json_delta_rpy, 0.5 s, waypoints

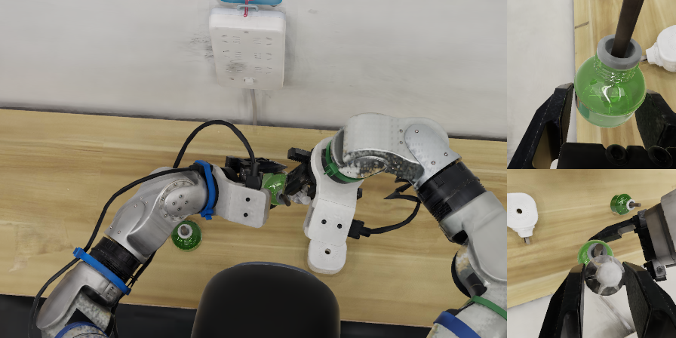R 271 -16 226, -13 38 -91, 2 92 38, 26. L 295 15 144, 35 -74 -58, -83 4 -56, 43. Camera 15 7 1175, 28 4 -96, 14 -99 0

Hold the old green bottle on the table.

{"right": {"position": {"x": -11.3, "y": 1.5, "z": -10.3}, "rotation": {"roll": -0.1, "pitch": 0.3, "yaw": -0.1}, "grip": 0.19}, "left": {"grip": 0.39}}
